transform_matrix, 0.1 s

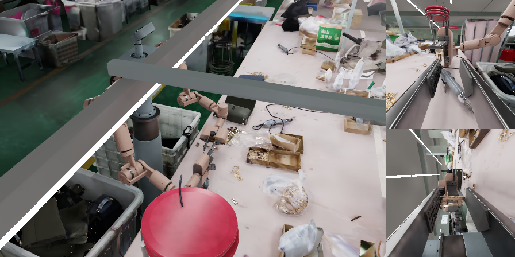R 473 -162 137, 8 100 -1, -1 -1 -100, 38. L 440 -108 135, 4 -100 -1, -100 -4 2, 30. Camera 872 -1534 1286, -28 78 -56, 94 34 0
right matrix: 0.997 -0.013 0.075 0.473 -0.076 -0.014 0.997 -0.162 -0.012 -1.000 -0.015 0.137; gripper: 0.038
left matrix: 0.017 -0.999 0.038 0.440 -0.011 -0.039 -0.999 -0.108 1.000 0.017 -0.012 0.135; gripper: 0.030

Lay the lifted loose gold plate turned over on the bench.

right matrix: 0.998 -0.007 0.068 0.464 -0.068 -0.007 0.998 -0.155 -0.006 -1.000 -0.008 0.145; gripper: 0.032
left matrix: 0.015 -0.999 0.036 0.445 -0.006 -0.036 -0.999 -0.119 1.000 0.015 -0.006 0.143; gripper: 0.031
